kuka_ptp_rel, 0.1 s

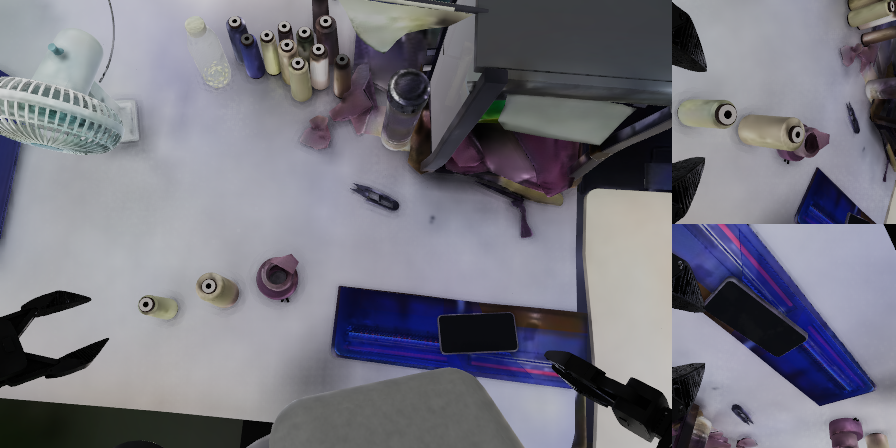R joints 40 -143 53 -139 26 18 -57, 187 -330 141, 42 59 -69, 40 57 72, 42. L joints 53 26 62 -121 18 10 -87, 195 430 182, 44 -63 -64, -82 -57 0, 69. Camera 182 38 980, 25 2 -97, 8 -100 0

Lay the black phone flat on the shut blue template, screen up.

END
